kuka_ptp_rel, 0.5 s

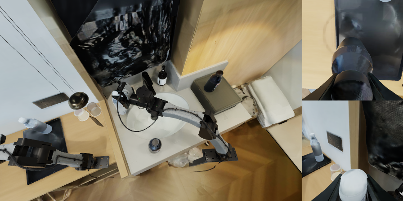R joints 63 130 119 5 -5 -1, 302 212 208, 39 92 -9, 92 -39 0, 31. L joints 88 104 105 -86 8 63, 37 748 96, 14 9 -99, 42 -91 -2, 38. Camera -102 46 889, 46 -3 -89, -6 -100 0

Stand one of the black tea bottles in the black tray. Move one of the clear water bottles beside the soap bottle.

R: PTP_REL {A1 -0.15, A2 0.06, A3 0.33, A4 -0.27, A5 -0.15, A6 -0.02}
R: GRIP(0.0)
L: PTP_REL {A1 0.03, A2 0.10, A3 0.20, A4 -0.07, A5 -0.14, A6 0.07}
L: GRIP(0.0)
